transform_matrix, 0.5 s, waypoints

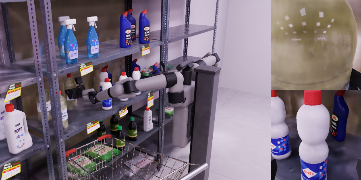R 448 -285 150, 78 62 -1, 62 -78 -1, 89. L 734 292 147, 99 -12 -1, -12 -99 0, 78. Base. Camera -614 1554 802, 52 -79 -34, -84 -55 0
right matrix: 0.010 0.623 0.782 0.448 0.000 -0.782 0.623 -0.285 1.000 -0.007 -0.008 0.150; gripper: 0.089
left matrix: 0.007 -0.116 0.993 0.734 -0.003 -0.993 -0.116 0.292 1.000 -0.002 -0.008 0.147; gripper: 0.078
base: 0.000 0.000 0.000

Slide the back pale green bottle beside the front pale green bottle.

right matrix: 0.011 0.621 0.783 0.448 0.000 -0.783 0.621 -0.285 1.000 -0.007 -0.008 0.150; gripper: 0.090
left matrix: -0.015 -0.112 0.994 0.681 -0.005 -0.994 -0.112 0.292 1.000 -0.007 0.014 0.149; gripper: 0.038
base: 0.000 0.000 -0.002
